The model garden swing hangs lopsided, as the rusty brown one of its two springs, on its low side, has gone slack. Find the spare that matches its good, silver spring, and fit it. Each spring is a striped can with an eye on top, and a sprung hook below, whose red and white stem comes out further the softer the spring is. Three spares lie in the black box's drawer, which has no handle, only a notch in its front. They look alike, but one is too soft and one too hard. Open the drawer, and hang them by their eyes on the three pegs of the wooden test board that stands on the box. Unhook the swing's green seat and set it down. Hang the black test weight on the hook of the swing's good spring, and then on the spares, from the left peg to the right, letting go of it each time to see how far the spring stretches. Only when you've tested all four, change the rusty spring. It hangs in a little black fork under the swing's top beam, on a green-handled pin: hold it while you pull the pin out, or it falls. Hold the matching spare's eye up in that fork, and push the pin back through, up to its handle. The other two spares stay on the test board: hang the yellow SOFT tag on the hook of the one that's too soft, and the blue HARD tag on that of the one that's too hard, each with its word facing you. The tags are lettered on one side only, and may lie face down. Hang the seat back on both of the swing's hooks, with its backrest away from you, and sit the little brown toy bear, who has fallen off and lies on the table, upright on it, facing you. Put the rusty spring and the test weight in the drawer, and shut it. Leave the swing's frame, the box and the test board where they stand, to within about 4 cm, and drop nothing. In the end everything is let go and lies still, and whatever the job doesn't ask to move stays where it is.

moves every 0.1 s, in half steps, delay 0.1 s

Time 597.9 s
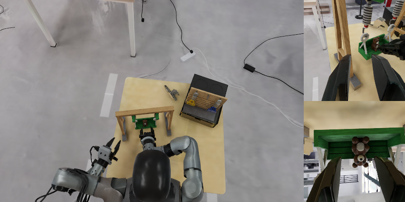C566 R502751325492554583400498492039e544703291 L465728303545520587589498455026e429684257

R508488480502482502500
R501490482500484502500e509480504
R501490484500484502500e507478505
R505494485500484500500
R511500484498484500500
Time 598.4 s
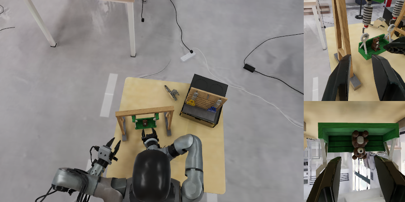C566 R504748322483554583402498481039e547699292 L465728303545520587589498455026e429684257

R505494485500484502500
R503492485500484502500
R503494485500484500500
R502496491500490500500
R500496492502490500500
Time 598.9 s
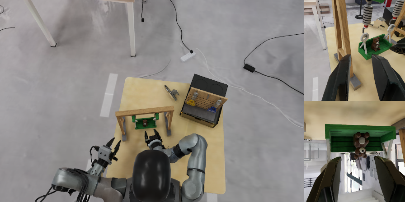C566 R506748320475554580404497472039e551696292 L465728303545520587589498455026e429684257

R500496492502490500500
R502496491502488500500
R502496489500488500500
R502496489500490500500
R502496489500490500500
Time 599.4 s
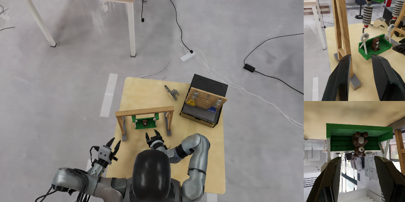C566 R507747319471554579406498467039e554695291 L465728303545520587589498455026e429684257

R502496491500490500500
R504496491500490500500
R502498489500490500500
R502498489502490500500
R502496489502490500500
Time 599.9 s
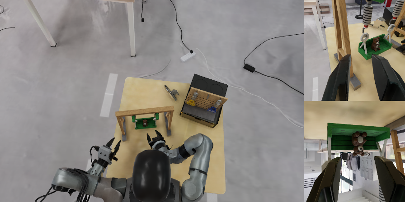C566 R508746317466554577408497462039e556693291 L465728303545520587589498455026e429684257

R504496491500490500500
R502498491500490500500
R501500494500492500500
R497500494
R499500496
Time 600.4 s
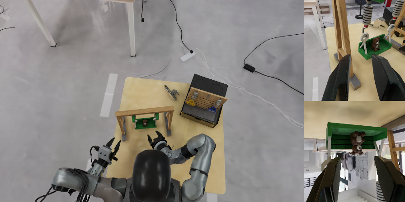C566 R509746316463554575410497457039e558692290 L465728303545520587589498455026e429684257

R499500496
R499500496
R499500496
R499500496
hold
hold
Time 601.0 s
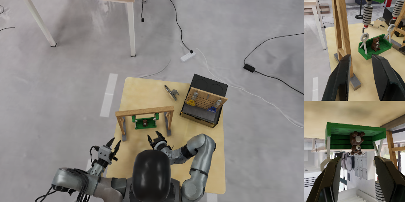C566 R509746316462554575410497456039e558692290 L465728303545520587589498455026e429684257

hold
hold
hold
hold
hold
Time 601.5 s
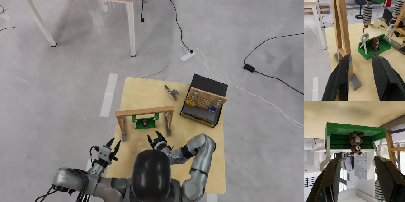C566 R509746316462554575410497456039e558692290 L465728303545520587589498455026e429684257

hold
hold
hold
hold
hold
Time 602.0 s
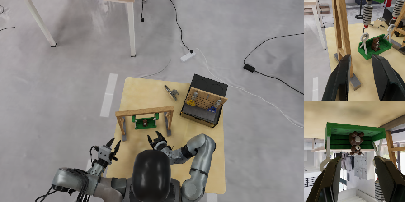C566 R509746316462554575410497456039e558692290 L465728303545520587589498455026e429684257

hold
hold
hold
hold
hold
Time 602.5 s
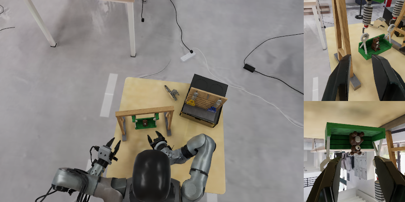C566 R509746316462554575410497456039e558692290 L465728303545520587589498455026e429684257

done
